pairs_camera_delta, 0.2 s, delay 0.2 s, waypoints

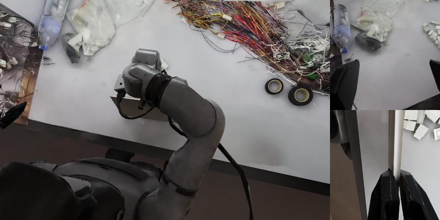R -31 -19 614, 4 43 90, 19 -89 42, 6. L -378 -33 535, 50 -68 54, 85 50 -16, 80. Camera 713, -16 -5 -99

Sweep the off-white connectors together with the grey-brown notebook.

R: position x=+7 y=-35 z=+3 rotation rx=+6.2 ry=+1.0 rz=+2.6 grip=-6 | L: position x=+0 y=+0 z=+0
